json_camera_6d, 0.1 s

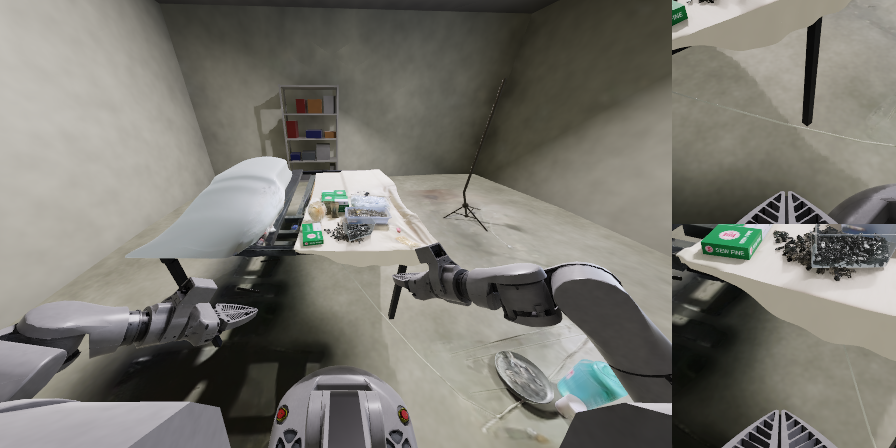R 197 177 617, -32 20 93, 91 -21 36, 0. L -243 259 547, 51 29 81, 74 34 -58, 0. Base. Camera 621, 0 -87 -50
{"right": {"position": [0.197, 0.177, 0.617], "rotation": [-0.270, -0.956, 0.118, 0.908, -0.212, 0.360], "gripper": 0.000}, "left": {"position": [-0.243, 0.259, 0.547], "rotation": [0.444, -0.895, 0.039, 0.739, 0.342, -0.580], "gripper": 0.000}, "base": [0.000, 0.000, 0.000]}

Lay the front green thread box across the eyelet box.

{"right": {"position": [0.197, 0.177, 0.617], "rotation": [-0.272, -0.955, 0.117, 0.908, -0.214, 0.360], "gripper": 0.000}, "left": {"position": [-0.243, 0.259, 0.547], "rotation": [0.444, -0.895, 0.039, 0.739, 0.342, -0.580], "gripper": 0.000}, "base": [0.009, 0.000, 0.002]}
